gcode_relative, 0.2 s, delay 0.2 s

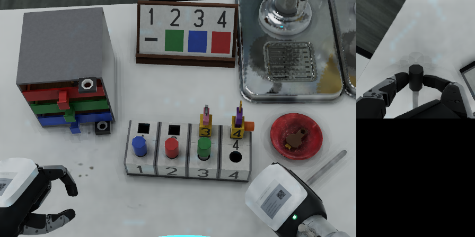R 236 -149 32, 17 -20 -96, 76 65 0, 19, tips 11 115 167, 7 155 175, -1 112 105, -22 117 102, -41 128 102. L 217 187 133, 3 -70 -72, 99 -5 9, 22, tips 13 115 161, 20 158 175, 17 111 102, 38 117 97, 57 126 94. Camera -18 -4 843, 48 3 -88, 2 -100 -3

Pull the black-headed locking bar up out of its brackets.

T1 G91 G1 X-0.4 Y0.5 Z-5.8 A0.1 B0.0 C-0.1 S0.0
T2 G91 G1 X0.0 Y0.0 Z0.0 A0.0 B0.0 C0.0 S26.0
